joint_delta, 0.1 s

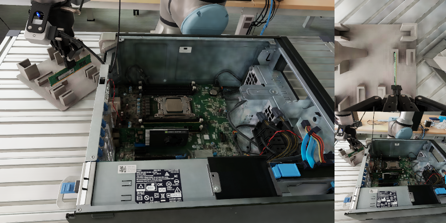R joints 15 -97 137 -130 -90 -34, 217 -302 83, 0 0 -100, 65 76 0, 1. Camera 741 -111 486, -66 10 -75, 7 100 7

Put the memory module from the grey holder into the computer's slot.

R519469448584500539499
